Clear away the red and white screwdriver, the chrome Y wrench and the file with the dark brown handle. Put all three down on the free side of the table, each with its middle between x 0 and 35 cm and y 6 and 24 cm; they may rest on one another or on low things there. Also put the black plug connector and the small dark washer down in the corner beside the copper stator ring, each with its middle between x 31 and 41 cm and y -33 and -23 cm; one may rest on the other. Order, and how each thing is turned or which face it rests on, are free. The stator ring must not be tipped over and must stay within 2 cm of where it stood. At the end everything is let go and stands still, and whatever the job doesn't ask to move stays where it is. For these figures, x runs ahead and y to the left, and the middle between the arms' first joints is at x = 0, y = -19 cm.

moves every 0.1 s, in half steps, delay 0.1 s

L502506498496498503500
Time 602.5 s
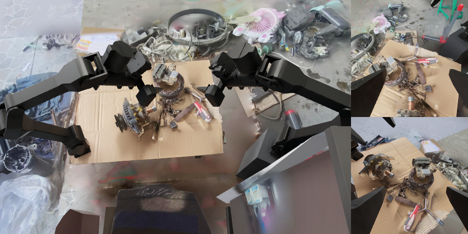C567 R520677356429561535544500590086 L483679357567567534546499411086

L509518492489496506500
L516538487480492512500
L521558480471486520500
L521572472466482527500
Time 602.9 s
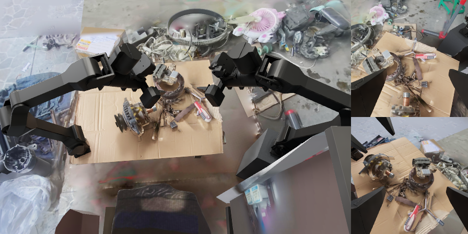C567 R520677356429561535544500590086 L486687354559576528551493414086

L520580466463476533500
L517586460464470537500
L510590453467468543500
L503588451474466545500
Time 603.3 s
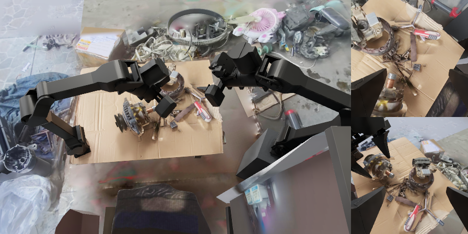C567 R520677356429561535544500590086 L489704346532593517569489429086

L495582452480464546500
L491574453488466545500
L488564457493468542500
L487554464499472537500
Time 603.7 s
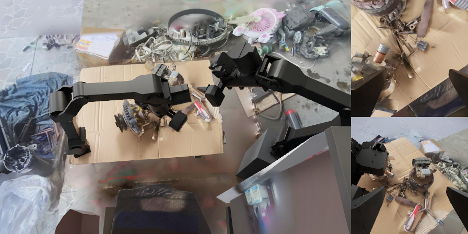C567 R520677356429561535544500590086 L487720337497599511584509447086

L486542470503478530500
L488530478504484524500
L494516487503490514500
L499506494501496506500
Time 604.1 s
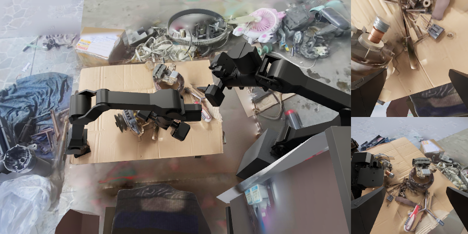C567 R520677356429561535544500590086 L484726332478597512587525458086

hold
hold
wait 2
L498518498503494508500
L487558494513484524500
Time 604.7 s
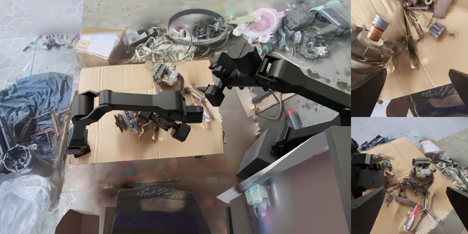C567 R520677356429561535544500590086 L484727332477597512587526459086

L477588494521478537500
L477576494520482533500
L487536496511492514500
L498508498
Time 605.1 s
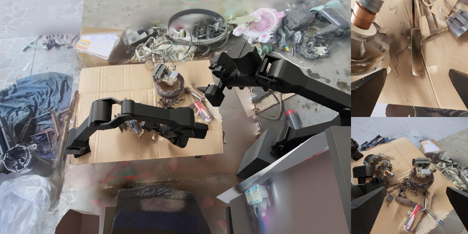C567 R520677356429561535544500590086 L480741331456588520584548474086

hold
hold
hold
R509500496500500500494 L495508507500500500460
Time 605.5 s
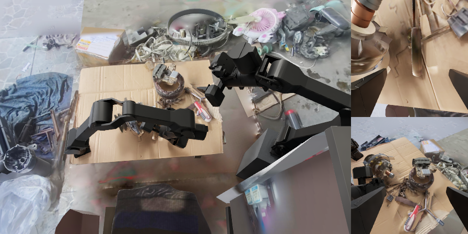C567 R520677356429561535544500590086 L480741331457588520584547474086

R517498491500500500494 L490518514500500500460
R519498490 L488520514500502500460
R521496490500500500496 L491516508500502500480
R524494487500500500494 L492512503
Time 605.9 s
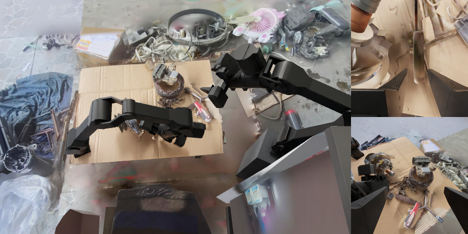C567 R524677355429561535544500590076 L478744334457588520584547473031

R526492487500500500492 L494512503
R524492487 L496512503
R524490489500500500491 L496510503
R523488490 L494508503
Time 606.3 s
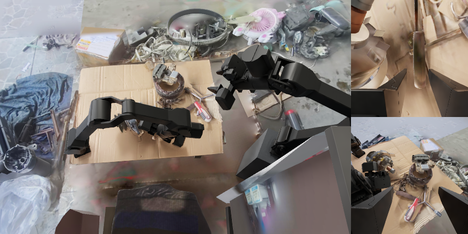C567 R529675352429562535544500590067 L477746334457588520584547473029

R513492494 L496506501
R511490494500500500496 L498502500500500500470
R513486494500500500495 L500500500500500500470
R513486494 L500498500500500500485
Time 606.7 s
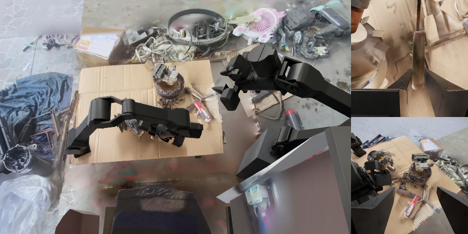C567 R531673351429562535544500590052 L477747334457588520584547473014

R509486496500500502496 L500502500500500500487
R508486497500500500493 L500504500500500500487
R507484495 L500504500500500500487
R508488497 L500504500
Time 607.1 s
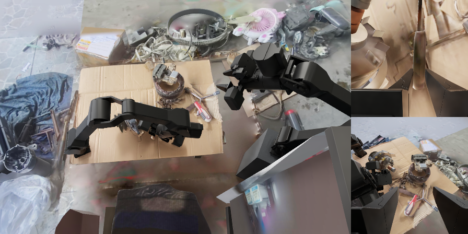C567 R533670350429561535544500590053 L477747334457588520584547473013

R504486497500500500490 L498492500
R504482499500500500492 L498480500
R504478499 L500472500
R504480497 L500468500
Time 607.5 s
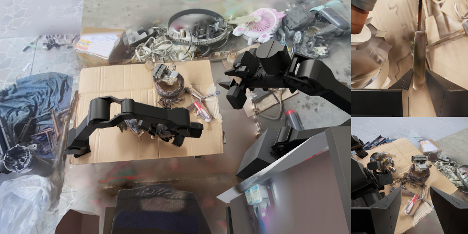C567 R534667350429561535544500590041 L477745334457588520584547473013

R502488500 L500482500
L500494500
hold
hold
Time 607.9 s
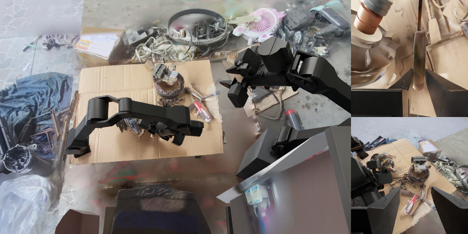C567 R534665350429561535544500590043 L477742334457588520584547473013

hold
L504488501499498496490
L511454504495492483490
L518412507489486463490
L518374509484484448490
L508354511485484442490
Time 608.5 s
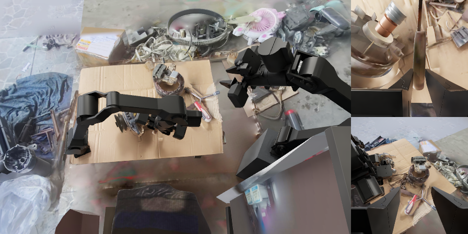C567 R534665350429561535544500590043 L480726336476596512594526478013

L494346509487486439490
L481356506490490443490
L476382500491494453490
L479424498495496470490
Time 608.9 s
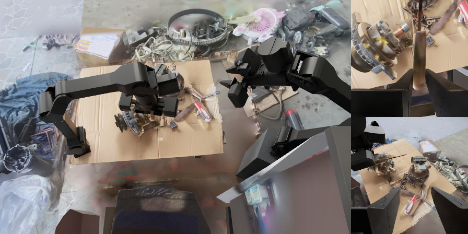C567 R534665350429561535544500590043 L478698337513599503598487485013

L491470498498498488490
L498494500
hold
hold
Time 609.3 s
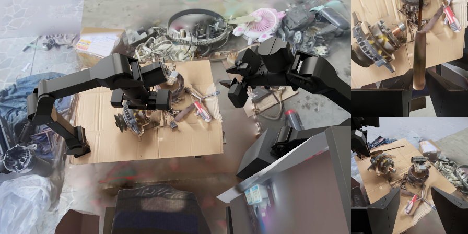C567 R534665350429561535544500590043 L476694337518598503597482486013

hold
L499506508500498502490
L496520531501490508490
L488542565501480516490
L475562594500470524490
L456578616499462529490
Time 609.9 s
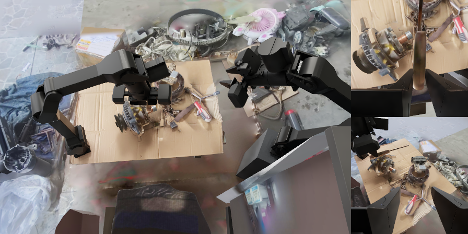C567 R534665350429561535544500590043 L475700345510599504599490496013

L436590626498458533490
L410598628494456536490
L388600620490454536490
L371598603486454535490
